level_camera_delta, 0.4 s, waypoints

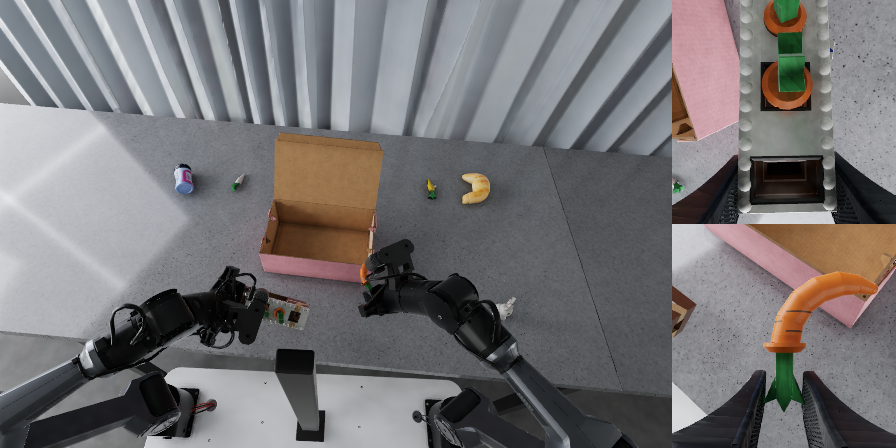R 95 683 295, -41 82 39, 84 18 51, 21. L -174 695 282, 21 85 49, -31 53 -79, 46. Camera 834, 2 83 56, 100 -3 0

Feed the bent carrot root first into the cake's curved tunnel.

R492494506503499503479 L503497515508501501454
